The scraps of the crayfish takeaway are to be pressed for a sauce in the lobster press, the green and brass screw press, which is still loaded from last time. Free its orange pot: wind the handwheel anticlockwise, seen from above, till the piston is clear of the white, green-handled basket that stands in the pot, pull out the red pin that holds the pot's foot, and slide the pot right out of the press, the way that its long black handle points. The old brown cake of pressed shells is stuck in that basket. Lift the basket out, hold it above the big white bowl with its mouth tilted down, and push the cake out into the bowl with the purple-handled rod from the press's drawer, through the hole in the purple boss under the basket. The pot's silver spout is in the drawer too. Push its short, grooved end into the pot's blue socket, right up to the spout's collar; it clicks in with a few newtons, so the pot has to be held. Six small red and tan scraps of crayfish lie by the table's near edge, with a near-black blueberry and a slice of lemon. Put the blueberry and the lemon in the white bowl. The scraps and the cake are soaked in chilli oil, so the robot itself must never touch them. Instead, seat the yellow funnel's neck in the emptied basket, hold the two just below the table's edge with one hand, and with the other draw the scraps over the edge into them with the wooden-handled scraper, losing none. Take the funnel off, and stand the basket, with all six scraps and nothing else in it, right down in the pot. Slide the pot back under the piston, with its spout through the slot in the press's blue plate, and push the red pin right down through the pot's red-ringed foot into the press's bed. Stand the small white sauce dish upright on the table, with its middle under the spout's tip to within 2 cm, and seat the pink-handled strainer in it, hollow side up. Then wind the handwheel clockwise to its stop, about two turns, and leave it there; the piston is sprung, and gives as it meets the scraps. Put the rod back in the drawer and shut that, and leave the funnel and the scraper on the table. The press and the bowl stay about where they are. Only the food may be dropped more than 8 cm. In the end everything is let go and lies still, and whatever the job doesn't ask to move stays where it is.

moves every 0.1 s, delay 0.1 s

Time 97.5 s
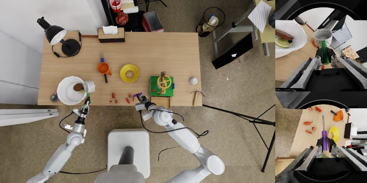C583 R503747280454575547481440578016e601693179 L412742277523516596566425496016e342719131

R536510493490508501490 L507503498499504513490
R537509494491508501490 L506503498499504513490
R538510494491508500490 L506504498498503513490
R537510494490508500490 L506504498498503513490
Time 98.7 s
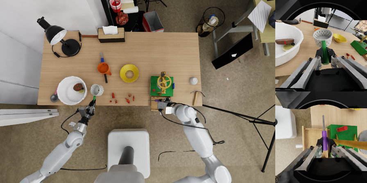C583 R545760269465590525509477597016e607692167 L419752273526539588594468486016e340715138

R528517496493506500490 L507502500500504515490
R523525496494505500490 L509504499499505517490
R513533495496503500490 L508506500499504517490
R506533497 L508506500500503514490
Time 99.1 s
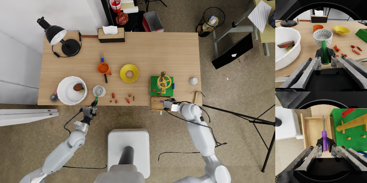C583 R554768268467592521516484597016e607694166 L422756271523548585597489480016e341717141

R501524497 L504503502501502509490
R500515498 L502506503501501505490
R500508500 L499510504502499503490
R500507499 L498512504
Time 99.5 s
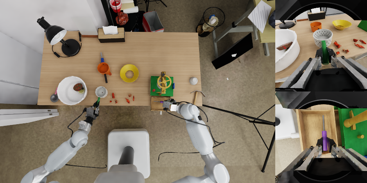C583 R554775268467592520516484597016e607695166 L424760270522550584597497477016e342719144

R500506499 L498510503e502503502
R500505499 L498507504e501501503
R500504499 L497503505501499502490
R501503499 L497502505
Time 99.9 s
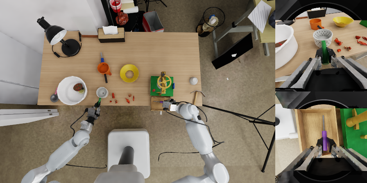C583 R553776268467592520516484597016e607696166 L424765270521551583597497477016e343720144

R501502499 L497502505
L498503505
L498503504
L498502504
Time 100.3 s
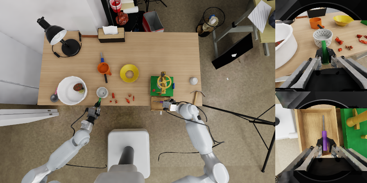C583 R554776268467592520516484597016e607696166 L424767270521550584597497477016e343720144

L498501503
L498501503
L498501503
L498501503
L498501502
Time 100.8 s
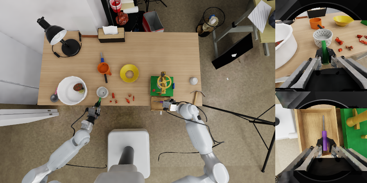C583 R553776268467592521516484597016e607696166 L424767271521550584597497477016e343720144

L498500501
L498500501
hold
hold
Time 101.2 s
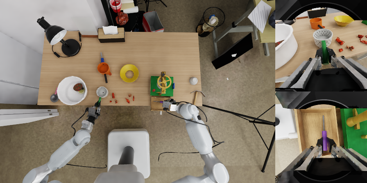C583 R553776268467592520516484597016e607696166 L424767271520550584598498478016e344721144

hold
R500500499500500500514 L499500501501500500519
R500500499500500500512 L499500500501500500519
R500500500500500500510 L501499500500500500516
R499498502 L502497501500501500505
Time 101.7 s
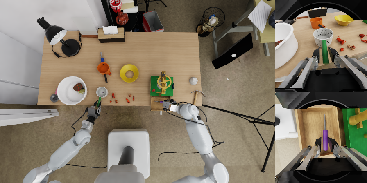C583 R554777267467592520516485597026e607696166 L423768271519550584598499478033e344721144

R499497502 L502497501
R499497502 L501498500
R499498502
R499484501 L499493493
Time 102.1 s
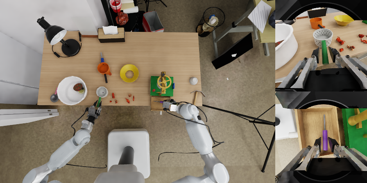C583 R554777267467592520516485597026e607695166 L424767271520550584597498478033e343720144

R499469501 L497487485
R500472503 L498489488
R498477499503499498480 L499489487
R496478494503497496480 L497487483
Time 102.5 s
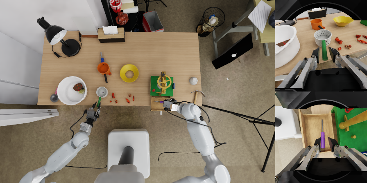C583 R554768267468592521516484597021e608694165 L422763266520550584597498478033e341715141

R489481489506494492486 L499485485500500499507
R485490486509492488500 L502486489500500498507
R480497480510490487500 L508489503498499495505
R479500479509490487500 L514493515497499493500
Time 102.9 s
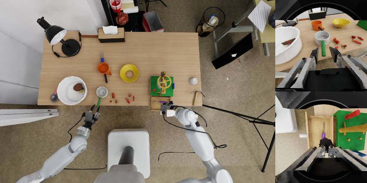C583 R550763263480593529503471596003e609692162 L423758262521551583597494478039e340713141

R479500479509490487500 L517493528497498491500
R479499479510489487500 L517495532496498490500
R480500478510489486500 L518494534497498490500
R480500478509490486500 L517495534497498491500
